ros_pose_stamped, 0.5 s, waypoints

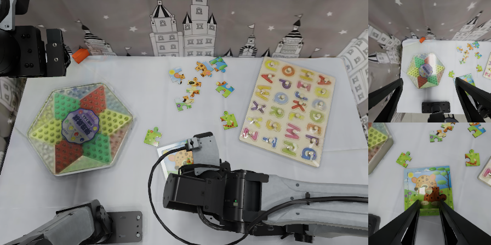R 119 -7 74, 48 17 -86, 22 -97 -7, 38. L 271 271 314, 47 0 -88, 0 -100 0, 98. Camera 10 38 684, 35 -3 -94, -4 -100 1
right_pose: {position: {x: 0.1189, y: -0.0073, z: 0.0739}, orientation: {x: -0.960, y: -0.097, z: -0.256, w: 0.060}}
right_gripper: {position: 0.0380}
left_pose: {position: {x: 0.2711, y: 0.2710, z: 0.3137}, orientation: {x: 0.970, y: 0.002, z: 0.243, w: 0.002}}
left_gripper: {position: 0.0982}

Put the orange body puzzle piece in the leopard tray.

right_pose: {position: {x: 0.0887, y: -0.0065, z: 0.0571}, orientation: {x: -0.955, y: -0.120, z: -0.261, w: 0.069}}
right_gripper: {position: 0.0343}
